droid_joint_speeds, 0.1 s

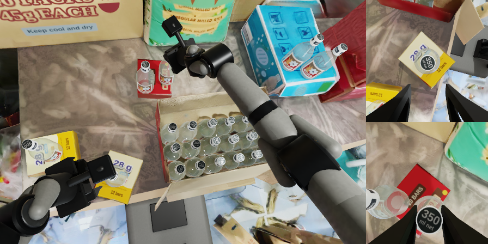R joints -47 -3 -32 -42 25 39 -11, 659 -15 211, 54 33 -77, 52 -86 0, 28. L joints -53 96 -73 -132 27 20 -39, 302 227 276, 11 -41 -91, -97 -26 0, 40. Camera 275 113 822, 24 -21 -95, -17 -97 17

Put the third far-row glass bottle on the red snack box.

[-0.03, -0.02, 0.01, 0.03, -0.02, 0.02, -0.04, 1.00, 0.00, 0.00, 0.00, 0.00, 0.00, 0.00, 0.00, 0.54]
